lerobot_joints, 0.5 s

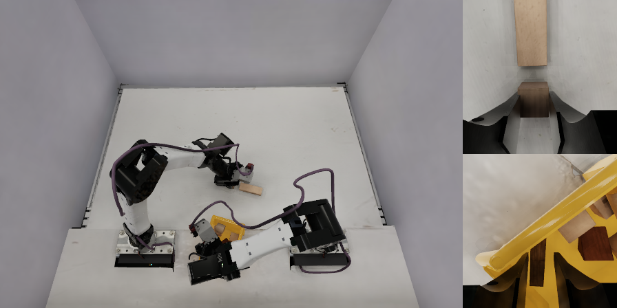R joints 104 109 64 -31 29 71, -52 60 28, 40 32 -86, 58 -81 -3, 29. L joints -44 108 61 -23 33 61, 224 1 26, -17 -58 -80, -96 29 -1, 30. Camera -164 -6 964, 48 1 -88, 0 -100 -1
{"right_j1.pos": 104.1, "right_j2.pos": 109.0, "right_j3.pos": 64.2, "right_j4.pos": -31.4, "right_j5.pos": 28.5, "right_j6.pos": 70.7, "right_grip.pos": 31, "left_j1.pos": -43.9, "left_j2.pos": 107.9, "left_j3.pos": 61.0, "left_j4.pos": -22.6, "left_j5.pos": 32.7, "left_j6.pos": 61.4, "left_grip.pos": 33}

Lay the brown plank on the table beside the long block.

{"right_j1.pos": 104.4, "right_j2.pos": 109.2, "right_j3.pos": 64.2, "right_j4.pos": -31.4, "right_j5.pos": 28.6, "right_j6.pos": 70.8, "right_grip.pos": 1, "left_j1.pos": -43.8, "left_j2.pos": 107.6, "left_j3.pos": 60.7, "left_j4.pos": -21.9, "left_j5.pos": 32.6, "left_j6.pos": 60.8, "left_grip.pos": 50}
